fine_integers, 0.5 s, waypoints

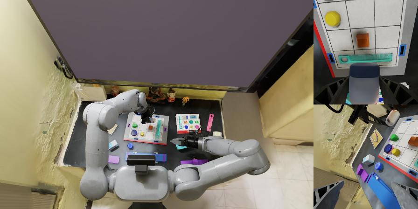R 256 -165 195, 19 93 -31, 44 -36 -83, 60. L 410 -30 143, -11 -33 -94, 98 -19 -5, 36. Camera -88 -43 1285, 48 -2 -88, 1 -100 2
25564,-16503,19530,-18856,-3083,-4902,5957,40951,-2984,14255,22458,18690,-4511,3550

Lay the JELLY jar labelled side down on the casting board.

27577,-22621,13772,-23726,-10607,-4821,6080,45964,-3036,4396,23362,21018,1,2510
